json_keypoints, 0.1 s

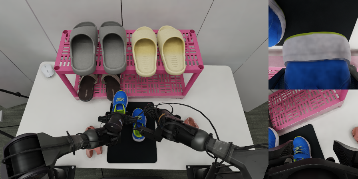R 252 -125 163, 52 1 -85, -33 -92 -21, 96. L 266 54 110, 61 -7 -79, 5 100 -5, 57. Camera 2 -3 866, 46 -1 -89, 0 -100 1
{"right": {"points": [189.1, -125.6, 265.1, 270.9, -71.5, 174.9, 233.0, -178.2, 150.8]}, "left": {"points": [192.6, 62.8, 204.9, 267.6, 92.7, 108.1, 263.6, 15.7, 112.0]}}

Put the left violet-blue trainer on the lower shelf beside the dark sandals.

{"right": {"points": [183.6, -121.0, 263.0, 264.7, -66.0, 172.3, 228.1, -174.6, 149.1]}, "left": {"points": [225.3, 53.4, 219.9, 302.6, 57.0, 126.4, 299.6, 20.3, 129.8]}}
